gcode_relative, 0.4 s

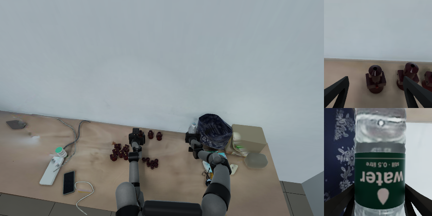R 637 -181 116, 91 -5 -42, 5 100 -1, 57. L 593 225 143, 93 -4 -35, -4 -100 0, 71. Camera -123 33 1240, 67 2 -74, 4 -100 1

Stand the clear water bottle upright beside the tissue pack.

T1 G91 G1 X-4.2 Y1.7 Z12.2 A0.1 B0.1 C0.1 S15.6
T2 G91 G1 X0.0 Y0.0 Z0.0 A0.0 B0.0 C0.0 S72.2
